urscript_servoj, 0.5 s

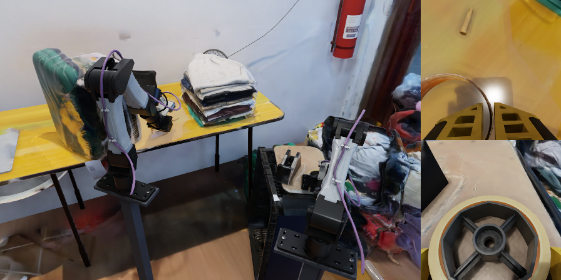R joints -3 152 45 79 -15 -7, 444 -289 -122, 86 22 -46, 24 -97 -1, 92. L joints 11 89 32 8 8 9, 352 353 28, 66 -2 -75, -3 -100 1, 5. Camera -568 -247 721, 75 33 -57, 40 -92 0
servoj([-0.0496, 2.6534, 0.7807, 1.3793, -0.2693, -0.1292]) # right
rq_move(2) # right
servoj([0.1844, 1.5530, 0.5554, 0.1443, 0.1455, 0.1602]) # left
rq_move(242) # left

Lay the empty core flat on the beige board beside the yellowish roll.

servoj([-0.0721, 2.5234, 0.6106, 1.4015, -0.2967, -0.1499]) # right
rq_move(0) # right
servoj([0.1483, 1.3911, 0.6020, -0.0800, 0.1940, 0.2216]) # left
rq_move(255) # left
